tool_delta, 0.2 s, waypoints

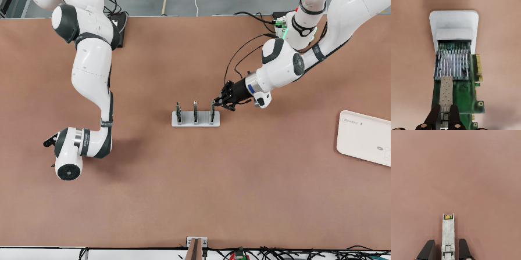R -606 1027 314, -46 70 54, 76 0 64, 28. L 72 876 429, -66 75 -1, 0 -1 -100, 13. Camera 1042, -2 94 33, 100 2 0

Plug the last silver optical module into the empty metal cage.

R502498497499500500501 L500500500500500500487
